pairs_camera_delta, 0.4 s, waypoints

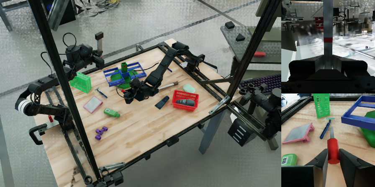R -91 -7 1280, -81 1 58, 50 -49 71, 15. L -228 -234 1196, 60 -54 59, -79 -50 35, 14. Camera 1036, 0 -67 -74

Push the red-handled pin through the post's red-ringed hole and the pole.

R: position x=+9 y=-81 z=+30 rotation rx=-14.3 ry=+3.5 rz=+23.4 grip=-15 | L: position x=+102 y=-42 z=+84 rotation rx=-0.1 ry=+22.0 rz=+15.0 grip=-14
